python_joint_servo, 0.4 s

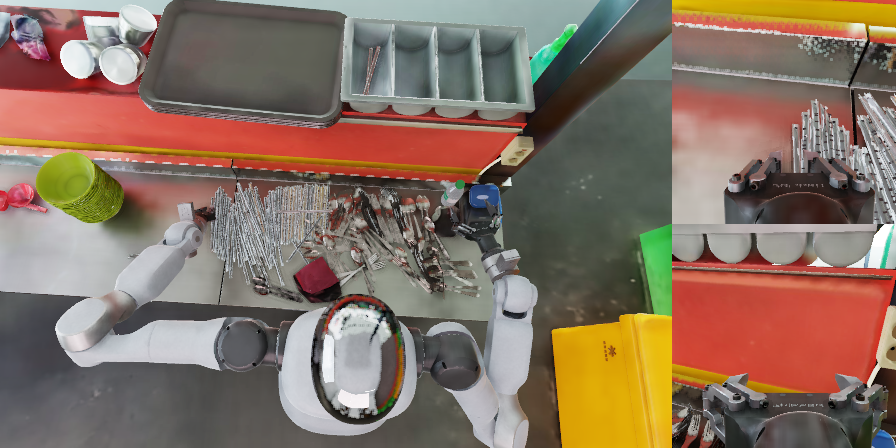R joints -104 57 71 134 41 -33 -23, 425 -339 280, 93 26 -25, 28 -96 3, 102. L joints 153 -4 -79 -103 -99 15 -19, 456 511 19, 61 8 -79, 14 -99 0, 25. Camera 15 37 1315, 30 1 -95, 5 -100 1
right.servo_j([-1.809, 1.002, 1.240, 2.339, 0.723, -0.578, -0.399])
right.gripper.move(0.102)
left.servo_j([2.671, -0.073, -1.385, -1.800, -1.722, 0.262, -0.333])
left.gripper.move(0.025)

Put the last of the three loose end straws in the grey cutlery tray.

left.servo_j([2.679, -0.048, -1.372, -1.779, -1.735, 0.240, -0.330])
